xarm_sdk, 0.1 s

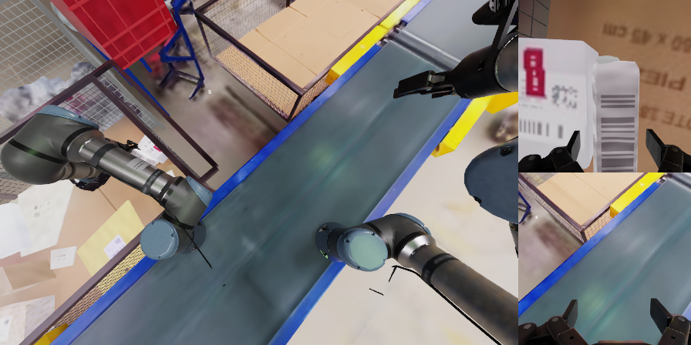R 375 -355 817, 46 2 -89, 3 -100 -1, 87. L 460 859 119, 13 -7 -99, -86 49 -14, 79. Camera 72 -7 1154, 27 3 -96, 4 -100 -2
right.set_servo_cartesian([374.6, -354.5, 817.3, -179.7, -27.3, 1.4])
right.set_gripper_position(845)
left.set_servo_cartesian([459.9, 858.8, 119.1, -171.7, 0.0, -119.6])
left.set_gripper_position(764)

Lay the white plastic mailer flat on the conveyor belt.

left.set_servo_cartesian([461.2, 857.7, 107.9, -171.6, 0.0, -119.7])
left.set_gripper_position(361)
